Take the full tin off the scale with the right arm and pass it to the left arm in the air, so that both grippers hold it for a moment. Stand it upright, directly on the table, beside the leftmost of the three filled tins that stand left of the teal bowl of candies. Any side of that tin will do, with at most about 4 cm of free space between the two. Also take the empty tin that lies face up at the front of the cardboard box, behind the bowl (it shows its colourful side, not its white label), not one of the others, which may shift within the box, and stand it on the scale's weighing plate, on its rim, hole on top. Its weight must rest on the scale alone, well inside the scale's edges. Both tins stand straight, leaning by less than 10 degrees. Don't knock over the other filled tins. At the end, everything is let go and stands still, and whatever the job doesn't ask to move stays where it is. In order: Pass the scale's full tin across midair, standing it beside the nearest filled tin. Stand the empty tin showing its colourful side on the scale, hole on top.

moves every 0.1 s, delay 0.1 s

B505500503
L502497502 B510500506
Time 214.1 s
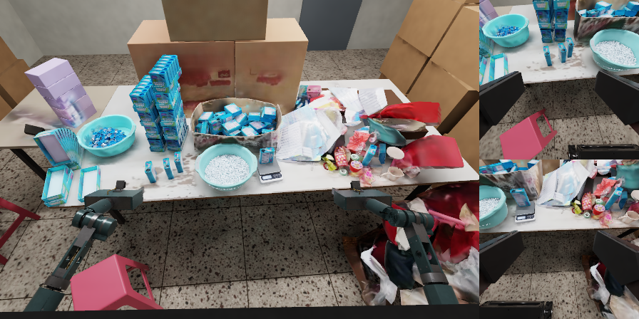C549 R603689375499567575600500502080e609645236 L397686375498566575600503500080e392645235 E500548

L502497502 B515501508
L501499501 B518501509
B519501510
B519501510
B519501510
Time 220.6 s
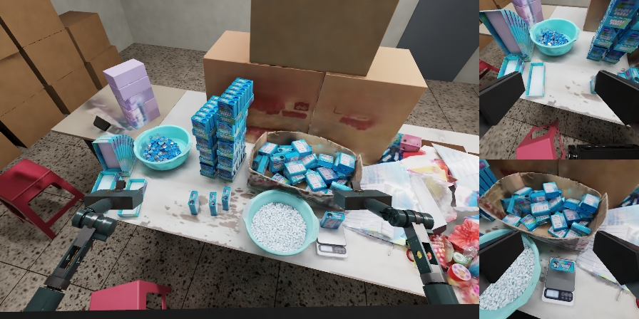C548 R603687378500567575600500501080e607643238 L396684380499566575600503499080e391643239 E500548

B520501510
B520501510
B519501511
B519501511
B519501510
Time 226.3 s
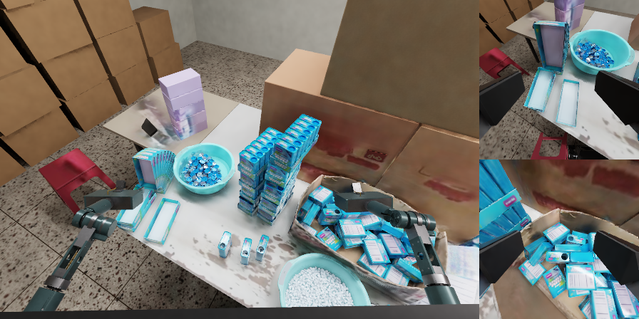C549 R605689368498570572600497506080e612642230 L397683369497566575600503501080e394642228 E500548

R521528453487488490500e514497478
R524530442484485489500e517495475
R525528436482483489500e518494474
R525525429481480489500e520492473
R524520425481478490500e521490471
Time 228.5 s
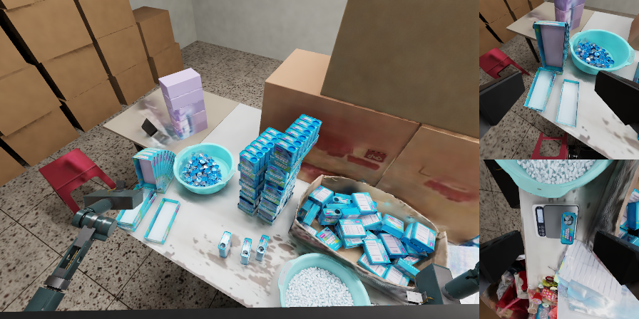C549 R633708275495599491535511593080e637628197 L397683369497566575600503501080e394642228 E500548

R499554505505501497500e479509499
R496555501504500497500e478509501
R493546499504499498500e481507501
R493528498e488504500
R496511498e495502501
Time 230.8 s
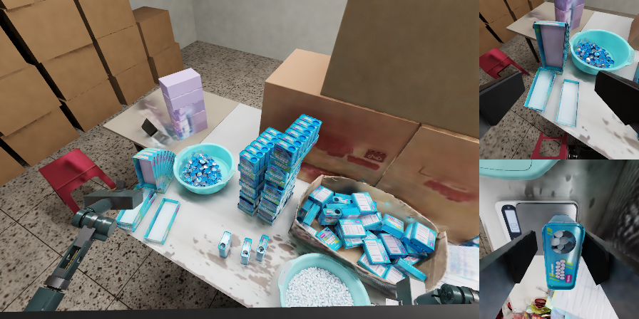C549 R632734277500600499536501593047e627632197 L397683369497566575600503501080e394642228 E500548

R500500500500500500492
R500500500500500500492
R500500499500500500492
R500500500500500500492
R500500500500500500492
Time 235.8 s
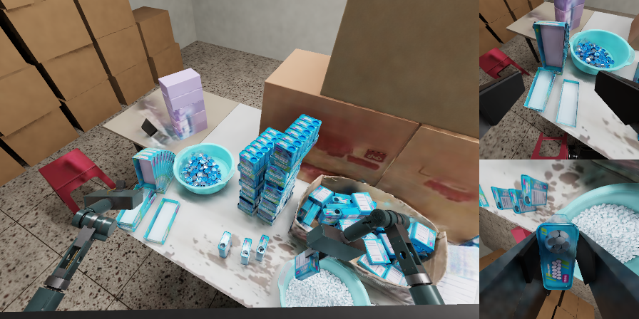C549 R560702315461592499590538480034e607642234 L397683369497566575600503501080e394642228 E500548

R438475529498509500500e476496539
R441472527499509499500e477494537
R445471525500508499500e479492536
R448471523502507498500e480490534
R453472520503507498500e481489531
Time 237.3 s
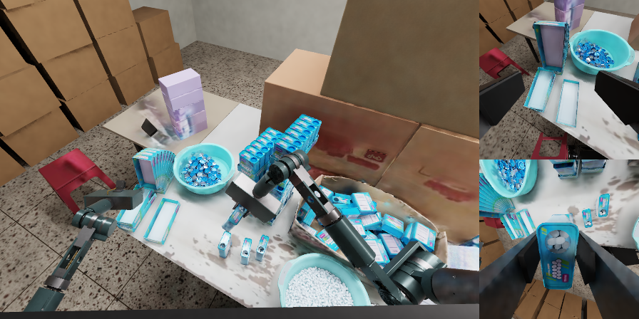C549 R502670339470594519580535451034e583631271 L397683369497566575600503501080e394643228 E500548

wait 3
L508502497499501501500e502500499
L528508489498506504500e506501494
L554515477497511507500e511502486
L574517464496514510500e516502481
L592513453497518510500e520501476
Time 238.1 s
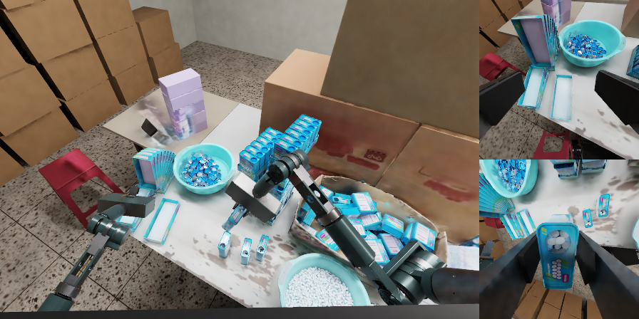C549 R501670339470594519580535451034e583630272 L413687363500568573599511490080e398643225 E500548

L603503447499520510500e524500472
L605491442501519509500e527498471
L603476440503518507500e527496470
L593465443505516505500e526494471
L580457449507513503500e524493473
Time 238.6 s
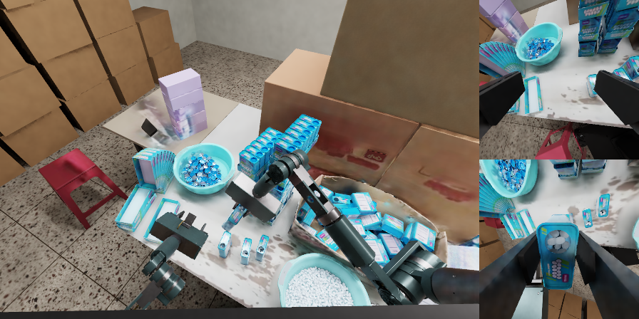C549 R501670339470594519580535451034e583630272 L466682335512568573586529458080e410642211 E500548

L563457457507510501500e521493477
L546464469505507500500e516494483
L525477482503503500500e510496490
L510491493e503498496
L502499499
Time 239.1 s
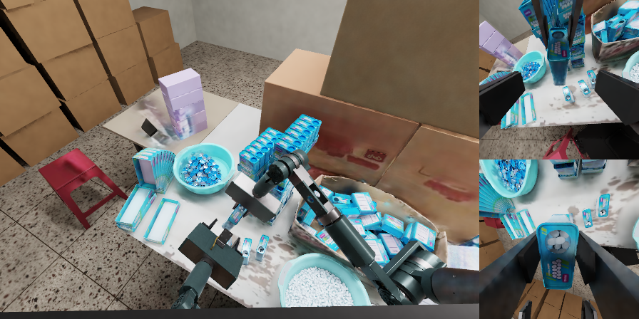C549 R502670339470594519580535451034e583630272 L492665319521561577579536450080e419640203 E500548

hold
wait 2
L504506508e498503511
L512521527e497509536
L513530545e497511554
L506522540e497507544
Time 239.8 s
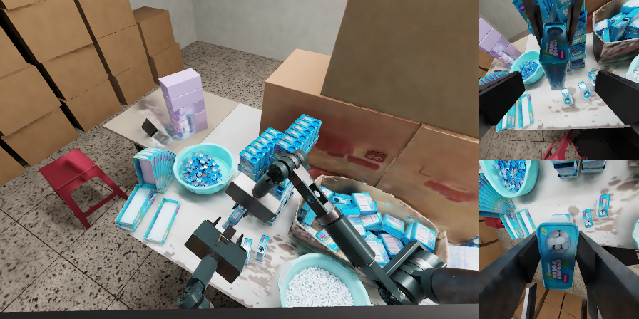C549 R502670339470594519580535451034e583630272 L494671326521561576579535450080e419641210 E500548

L500507519e498502519
L500500505
hold
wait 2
L500501500500500500495
L500501500500500500495
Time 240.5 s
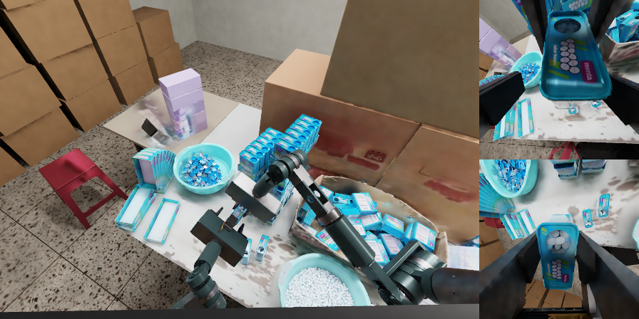C549 R502670339470594519580535451034e583630272 L495674335520560577580536451079e418643220 E500548

L500500500500500500492
L500500500500500500492
L500500500500500500492e495501505
L500500501500500500492e494501506
L500500501500500500492
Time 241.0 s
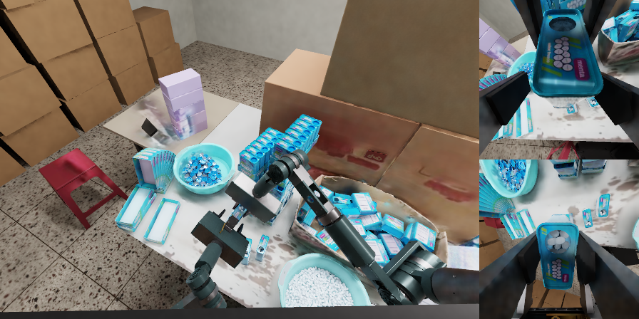C549 R502670339470594519580535451034e583630272 L495674334520561577580535451066e418643221 E500548

L500500500500500500492
L500500500500500500492
L500500500500500500492
L500500500500500500492
L500500500500500500492
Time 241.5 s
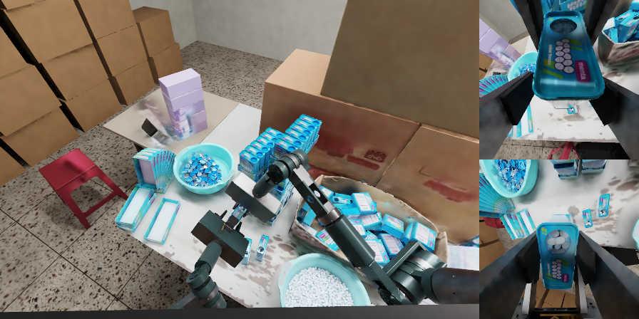C549 R502670339470594519580535451034e583630272 L495674334520561577579536451052e418643221 E500548

L500500500500500500492
L500500500500500500492
L500500500500500500492
L500500500500500500492
L500500500500500500492
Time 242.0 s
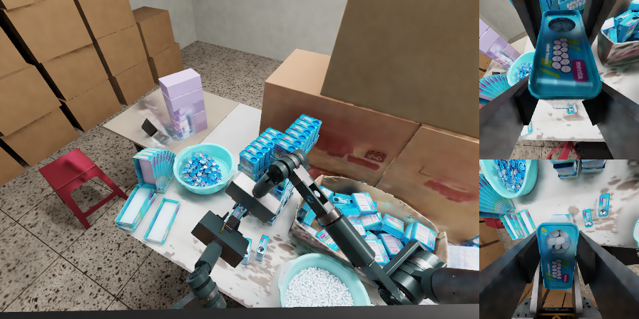C549 R501670339470594519579535450034e583630272 L496674334521561577580535451038e417643221 E500548

L500500500500500500492
L500500500500500500492
L500500500500500500495
R501500500500500500540 L500500500500500500495
R500500500500500500540 L500500500500500500506
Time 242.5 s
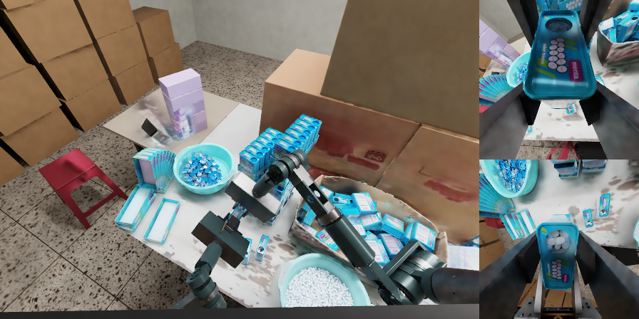C549 R501670340470593519579536450044e583630272 L496675334521561576580535451034e417643221 E500548

R500500500500500500526
R500500500500500500506
hold
hold
hold
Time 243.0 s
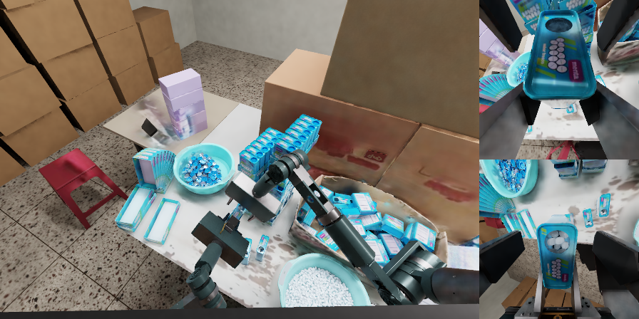C549 R501670340470593519579536450079e583630272 L495675334521561576580535451034e417643222 E500548

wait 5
L498507502500500499500e497500501
L494525508499498496500e491501503
L486546515497496492500e486502506
L475563518496495490500e480502508
L463574518494494489500e476501510
L457574514492494488500e477501510
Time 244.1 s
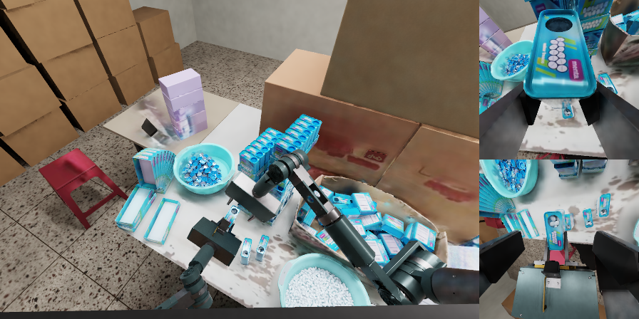C549 R501670340470593519579536450079e583630272 L488696340525561575587521454034e411644224 E500548

L452565512491492488500e478500509
L456551508492493490500e483499508
L471531505495495494500e489499505
L488511502498498498500e496500502
L498502500
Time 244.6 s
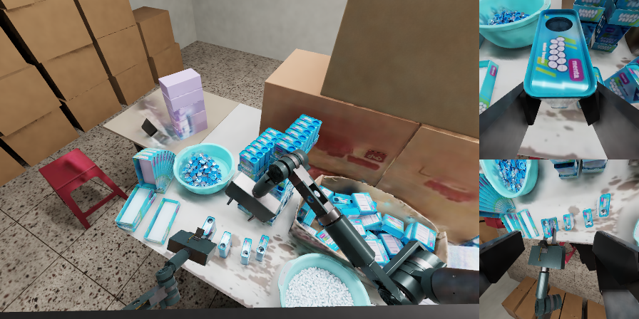C549 R501670340470593519579536450079e583630272 L468723344527566570593500464034e401644227 E500548

hold
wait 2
L500501500e501500500
L501503501e501500503
L501507502500499500500e500500507
L502511502e500500511
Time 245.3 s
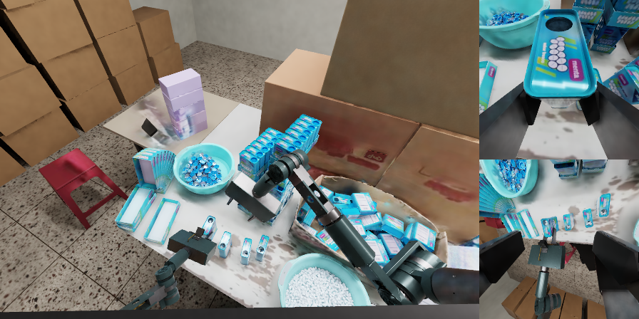C549 R501670340470593519579536450079e583630272 L468724344528565571593500464034e401644228 E500548

L503513502501499501500e500500513
L502515502e499499515
L502517502e499499516
L501517502e499499517
L500517501e499498517
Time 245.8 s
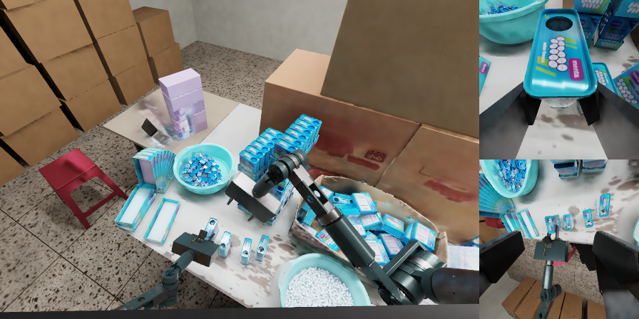C549 R501670340470593519579536450079e583630272 L470731345526564572594500466034e401643236 E500548

L499518500e499498517
L498517499e499498515
L498515499500501500500e499498514
L497514498e499498511
L497510499499501500500e499498508
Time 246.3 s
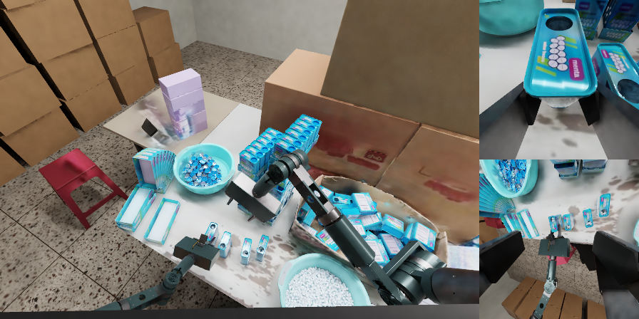C549 R501670340470593519579536450079e583630272 L469740345527564572594500465034e400642243 E500548

L499506500e499499505
L499502500e500500502
hold
hold
hold
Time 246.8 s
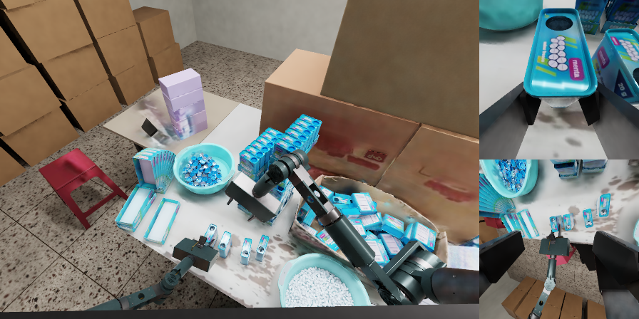C549 R501670340470593519579536450079e583630272 L468743344527565571593500464034e400642246 E500548

hold
L500505501
L501510501
L500509502
L500506502
L500503501500500500515
L501500500500500500515
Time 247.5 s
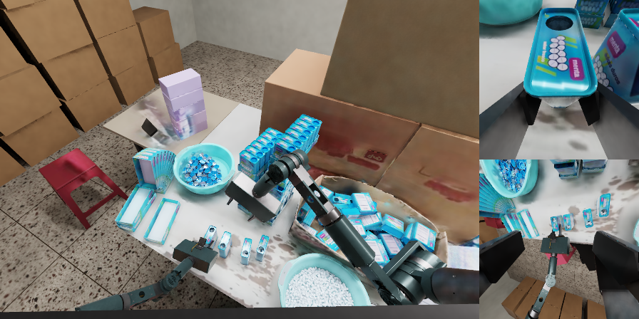C549 R501670340470593519579536450079e583630272 L467747344527565571593500464039e401641250 E500548

L500500500500500500505
hold
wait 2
L499496496
L497492491
L496491490
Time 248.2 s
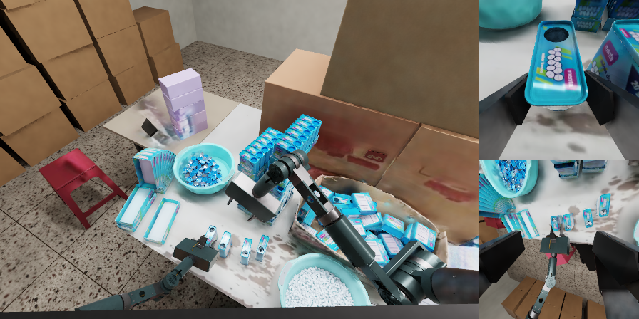C549 R501670340470593519579536450079e583630272 L468744345528564571593500463048e401641248 E500548

L494493489
L495492489
L495492488
L496493490
L497492491
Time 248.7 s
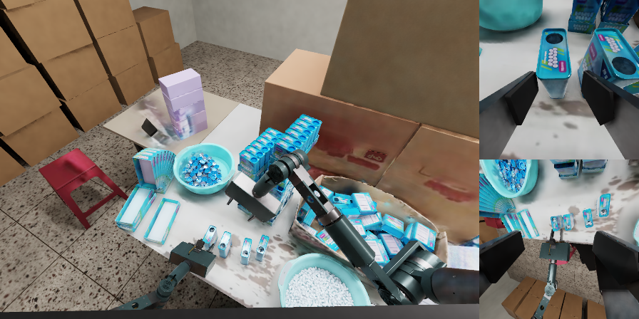C549 R501670340470593519579536450079e583630272 L466740339528565571593500463048e396643238 E500548

L497490492
L496490491
L496490491
L497490491
L496489492
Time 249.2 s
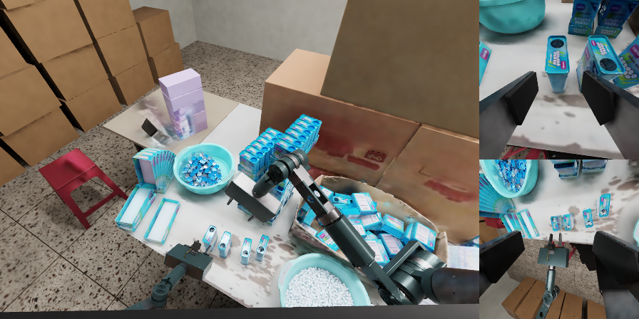C549 R501670340470593519579536450079e583630272 L464734335528565571593500464048e392643232 E500548

L497493494
L499498497
hold
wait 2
L502505504
L503509508
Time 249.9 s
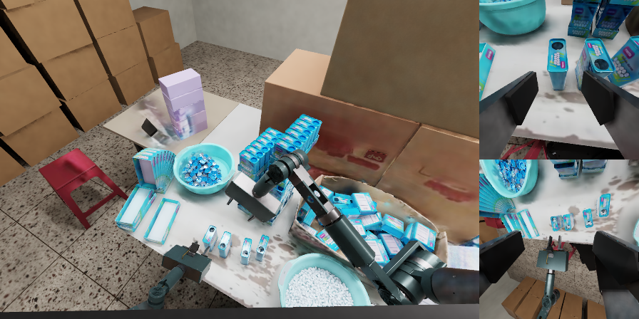C549 R501670340470593519579536451079e583630272 L463733333528565571593500464048e390643230 E500548

L504511509
L504510509
L504510508
L503509508
L503508508
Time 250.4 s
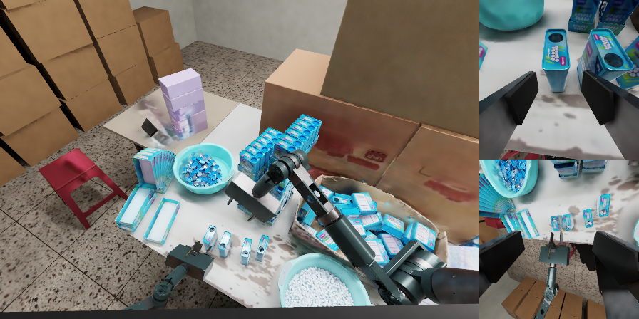C549 R501670340470593519579536451079e583630272 L465738336528565571593500464048e394643234 E500548

L502507507
L502505506
L502505506
L503504506
L502504505
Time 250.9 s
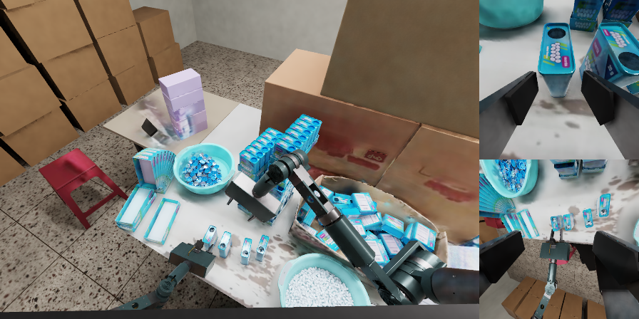C549 R501670340470593519579536451079e583630272 L466742339527565571593500464048e397643239 E500548

L502503505
L502503505
L502503504
L502503504
L502503504
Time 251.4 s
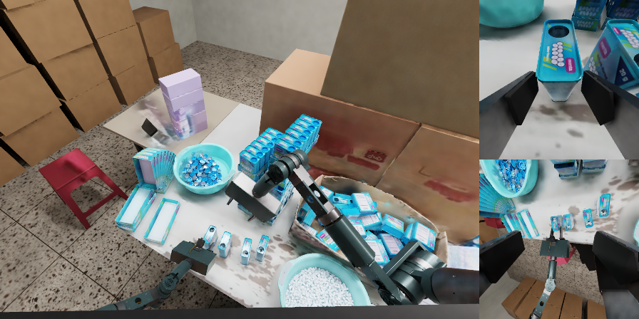C549 R501670340470593519579536451079e583630272 L466744342527565571593500464048e399642243 E500548

L502502504
L502502503
L501503503
L501503503
L502502504
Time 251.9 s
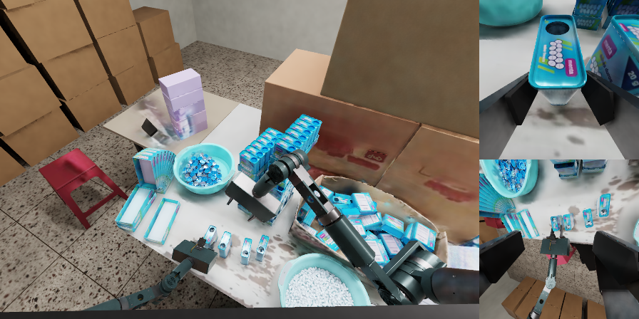C549 R501670340470593519579536451079e583630272 L467745343527565571593500464048e400642247 E500548

L502502504
L501502503
L501501502501501500495
L501500501501501500495
L500500501500500500492
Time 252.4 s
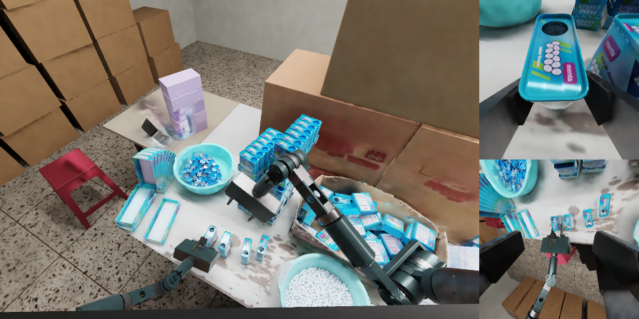C549 R501670340470593519579536451079e583630272 L468746345528564571593500463046e402641250 E500548

L499500500500499500492
L500500500500500500492
L500501500500500500492
L500500500500500500492
L500500500500500500492
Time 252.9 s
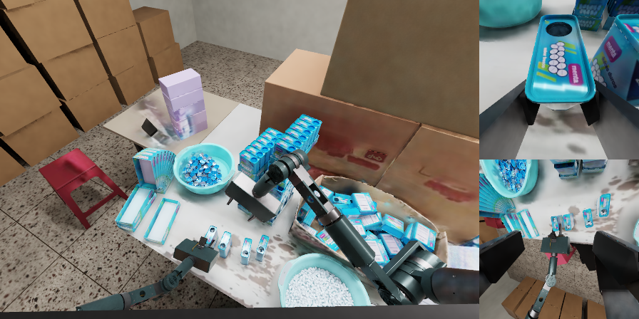C549 R501670340470593519579536451079e583630272 L468746345528564571593500464034e402641250 E500548

L500500500500500500495
L500500500500500500495
L500500501500500500506
hold
L502497499
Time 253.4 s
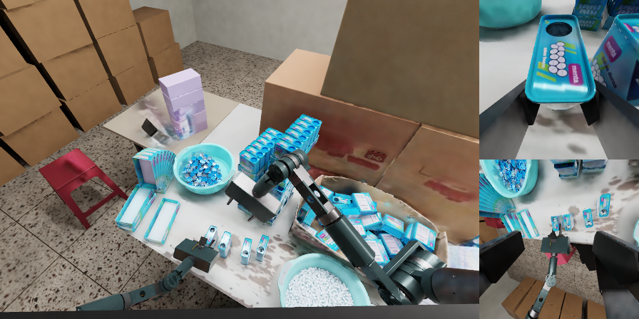C549 R501670340470593519579536451079e583630272 L468746345528564571593500463034e402641250 E500548

L503494497
L507495496
L511499494
L509500496
L504503499
